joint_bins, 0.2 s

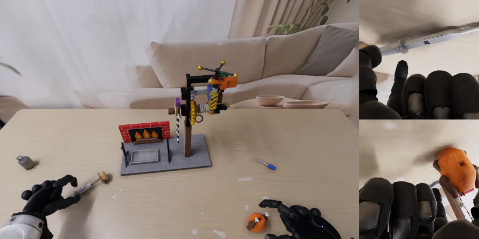R joints -95 -19 32 -91 -17 -14 -44, 317 -259 38, 8 86 -51, -99 11 3, 59, tips -34 -114 205, -12 -193 212, -4 -123 119, -5 -129 104, 21 -117 97. L joints 112 -45 -73 -96 33 22 17, 412 327 36, 45 -58 -67, 79 61 0, 31, tips -19 138 203, 2 171 194, -4 127 108, 4 136 94, 15 128 80. Camera 161 -10 622, 70 1 -72, 0 -100 -1

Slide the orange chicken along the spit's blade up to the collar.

128 126 128 128 127 130 128 181 128 128 128 128 128 128 128 128 128 128 128 128 128 128 128 125 126 130 131 130 128 128 80 128 128 128 128 128 128 128 128 128 128 128 128 128 128 128
